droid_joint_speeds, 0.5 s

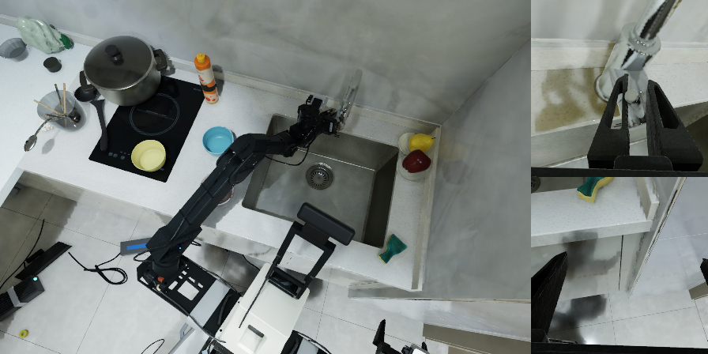R joints 2 -1 0 1 0 -1, 141 -324 135, 86 5 -50, 6 -100 0, 101. L joints -22 127 -111 -28 12 -11, 656 141 113, 93 -17 -32, -7 -95 31, 12. Camera 36 23 1006, 31 19 -93, 53 -85 0

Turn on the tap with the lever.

[0.00, 0.00, 0.00, 0.00, 0.00, 0.00, 0.00, -0.05, -0.04, 0.21, -0.18, 0.05, 0.00, 1.00]
